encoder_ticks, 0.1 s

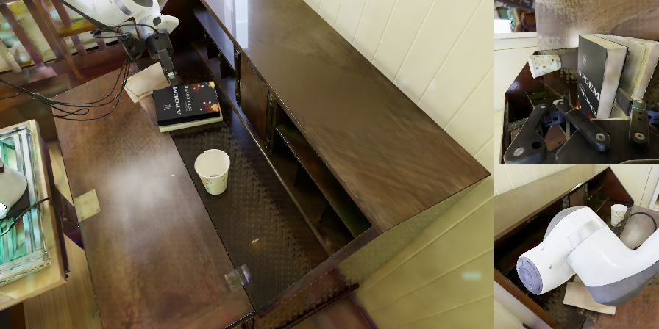R joints 20 40 10 -99 -55 91 62, 560 74 73, -1 -87 -50, 9 50 -86, 72. Camera 435 -695 778, 24 50 -84, 90 -43 0
2274,2498,2158,927,1421,3089,2757,72

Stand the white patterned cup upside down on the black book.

2305,2503,2166,971,1426,3031,2703,72
